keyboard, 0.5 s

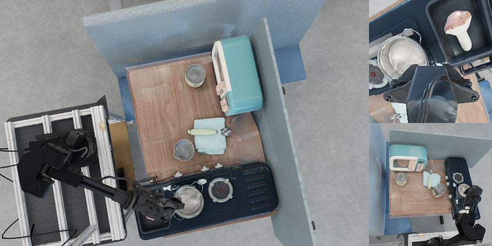R -43 848 -187, 13 99 -4, -97 14 21, 39. Camera 964, 0 100 5, 100 0 0

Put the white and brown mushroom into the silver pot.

> a43 f5 s3 k9 q17 j3 z2
